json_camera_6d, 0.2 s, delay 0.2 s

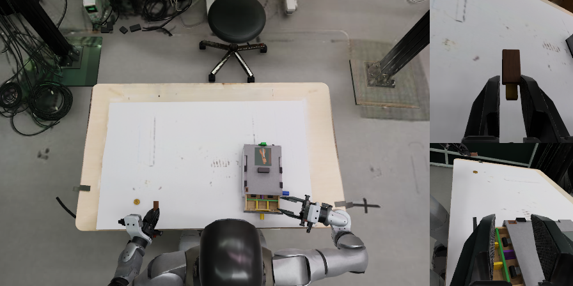R 210 193 936, -95 -23 22, 25 -96 9, 30. L -198 223 988, 27 -67 69, 91 -6 -41, 15. Camera 1115, 1 -31 -95
{"right": {"position": [0.210, 0.193, 0.936], "rotation": [-0.194, -0.141, -0.971, 0.253, -0.963, 0.089], "gripper": 0.030}, "left": {"position": [-0.198, 0.223, 0.988], "rotation": [-0.319, -0.737, -0.596, 0.908, -0.059, -0.414], "gripper": 0.015}}

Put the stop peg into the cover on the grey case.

{"right": {"position": [0.179, 0.186, 0.934], "rotation": [-0.170, 0.125, -0.977, -0.023, -0.992, -0.123], "gripper": 0.029}, "left": {"position": [-0.157, 0.217, 0.976], "rotation": [-0.233, -0.744, -0.627, 0.803, 0.216, -0.555], "gripper": 0.000}}
